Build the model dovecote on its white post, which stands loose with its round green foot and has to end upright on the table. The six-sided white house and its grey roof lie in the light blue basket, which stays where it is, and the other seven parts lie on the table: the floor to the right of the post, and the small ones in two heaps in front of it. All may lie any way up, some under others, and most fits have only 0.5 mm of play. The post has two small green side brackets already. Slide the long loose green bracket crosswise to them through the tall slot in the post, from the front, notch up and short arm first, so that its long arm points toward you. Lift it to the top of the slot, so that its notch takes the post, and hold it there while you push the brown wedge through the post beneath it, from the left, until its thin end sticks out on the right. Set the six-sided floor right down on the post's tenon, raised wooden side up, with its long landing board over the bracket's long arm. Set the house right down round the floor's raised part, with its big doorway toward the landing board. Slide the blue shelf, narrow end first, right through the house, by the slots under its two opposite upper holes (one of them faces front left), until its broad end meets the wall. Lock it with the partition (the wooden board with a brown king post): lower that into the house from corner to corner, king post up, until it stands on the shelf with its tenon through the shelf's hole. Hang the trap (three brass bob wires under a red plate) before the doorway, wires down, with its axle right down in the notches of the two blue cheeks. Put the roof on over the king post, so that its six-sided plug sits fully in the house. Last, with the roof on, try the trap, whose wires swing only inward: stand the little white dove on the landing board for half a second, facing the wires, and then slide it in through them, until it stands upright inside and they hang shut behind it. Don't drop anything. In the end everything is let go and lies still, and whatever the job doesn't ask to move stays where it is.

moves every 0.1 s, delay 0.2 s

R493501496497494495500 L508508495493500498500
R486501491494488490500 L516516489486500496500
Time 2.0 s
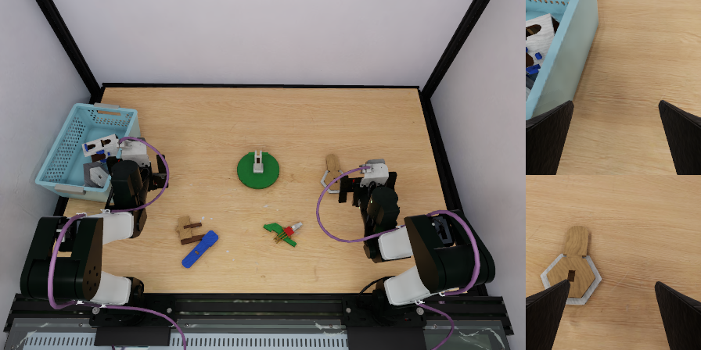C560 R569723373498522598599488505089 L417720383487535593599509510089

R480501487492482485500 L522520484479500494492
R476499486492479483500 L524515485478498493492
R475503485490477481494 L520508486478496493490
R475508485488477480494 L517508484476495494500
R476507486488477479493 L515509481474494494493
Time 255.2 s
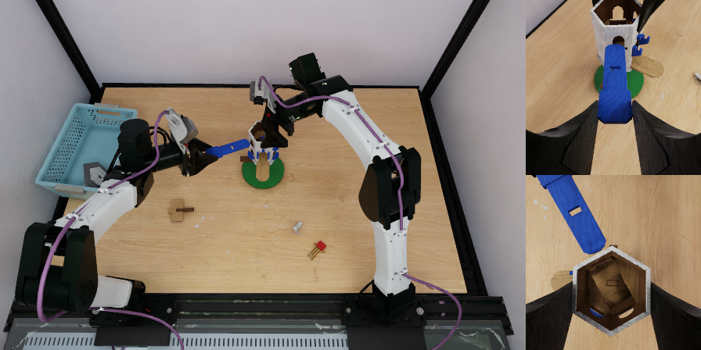C560 R501695390419559501502501600070 L471690377587519546546502411034

R499501498 L503512495497500498490
R499501498 L503510494
L502509494
L502510494
L502510493
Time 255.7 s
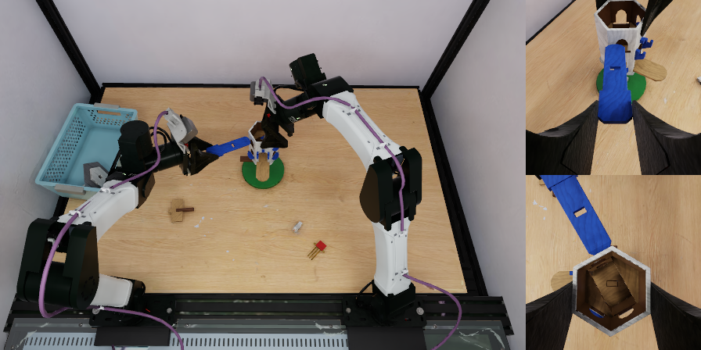C560 R501695389419558502502500600070 L471691377587517547547502412034

L502510494
L502506495
L503502498
L503500499
L502500499
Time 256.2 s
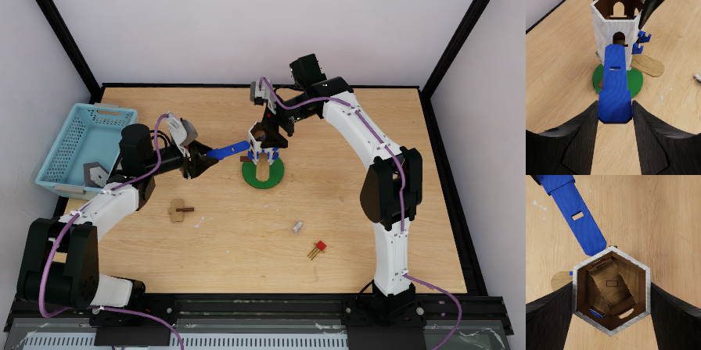C560 R501695389418558502502500600070 L471693376587518546547499412034

hold
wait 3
L500501500501500499490
L501502500
L501503500502500499490
L501502500
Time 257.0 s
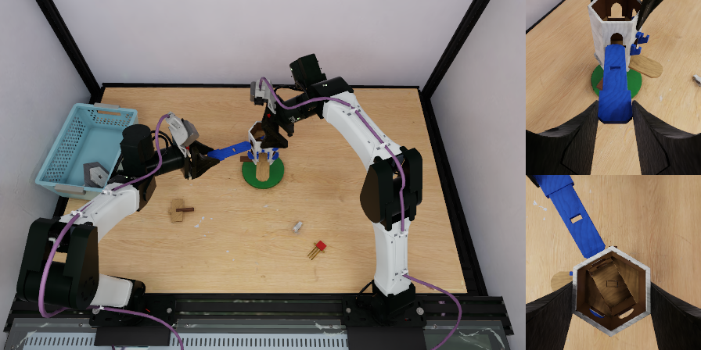C560 R501695389418558502502500600070 L472693376587518546547499412034

L502501500502500499490
hold
L502500501502500498490
L501501501
L501502501
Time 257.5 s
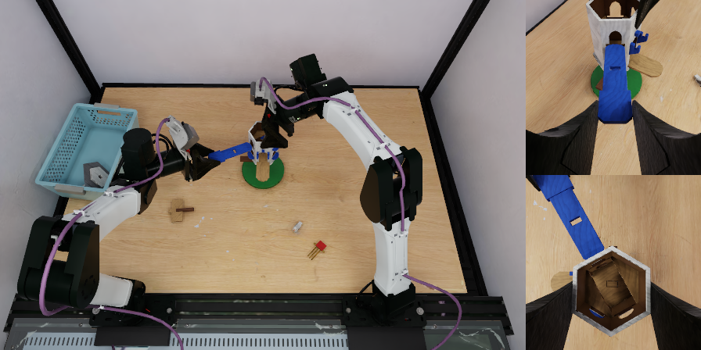C560 R501695389418558501502500600070 L472694375587516546547501412034

L501501501502500498490
L502500501502500498490
hold
L501498500
L501497501
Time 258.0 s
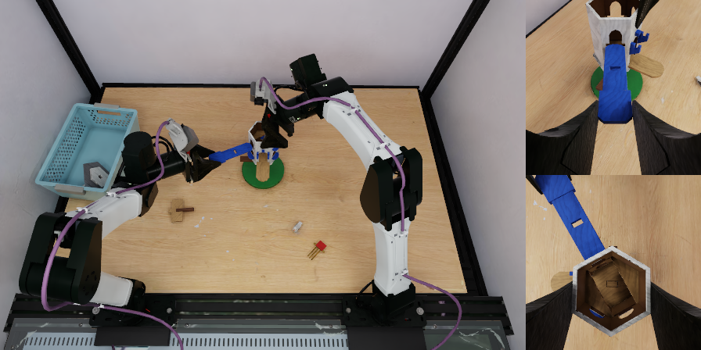C560 R501695389418558501502500600070 L473696375587514547547501412034

L501498500
hold
hold
hold
hold
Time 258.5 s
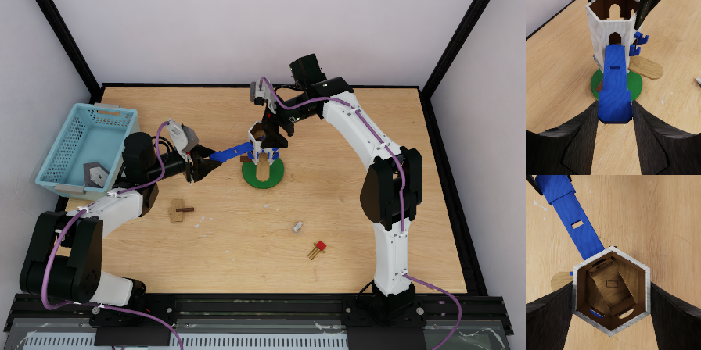C560 R501695389418558501501500600070 L473695376588513547547501412034

hold
L500501500
hold
L500502500501500499490
L500503500
L500503500
L500503501501500499490
L501502502
L502503502501500498490
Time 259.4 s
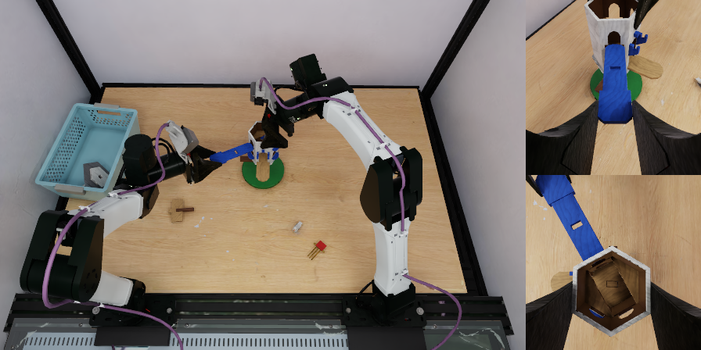C560 R501695389418558501501499600070 L473696375588512547547501412034

L503503503
L504503504
L504503504501501498490
L505503504
L506503504
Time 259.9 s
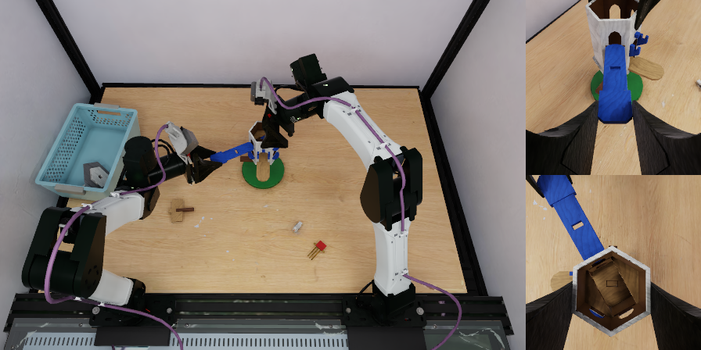C560 R501695390418558501501500600070 L473696376588510547547501412034

R498501499 L506503504501501498490
R498501498 L506502503
R497501498 L505502503
R497501498 L505501502
R497501498 L505501502
